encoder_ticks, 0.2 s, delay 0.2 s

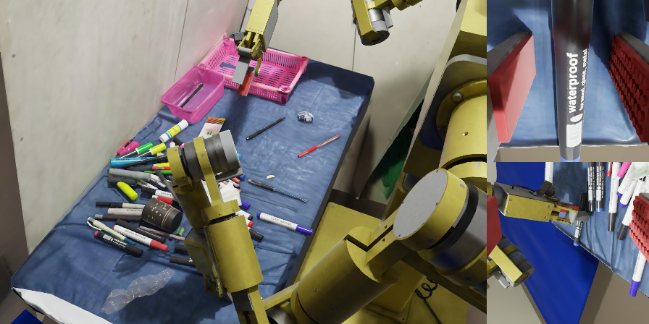R joints -45 94 -133 96 63 -78 -121, 450 59 270, -4 84 -54, 11 -53 -84, 65. L joints -111 -77 123 -116 -40 134 -51, 321 377 17, -25 0 -97, -3 -100 1, 39. Camera 119 747 865, 29 -61 -74, -91 -43 0
1537,3117,533,3144,2770,1161,672,65,787,1168,3446,730,1594,3573,1463,39

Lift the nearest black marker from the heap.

1537,3117,533,3144,2770,1162,672,68,786,1166,3444,728,1592,3580,1460,8
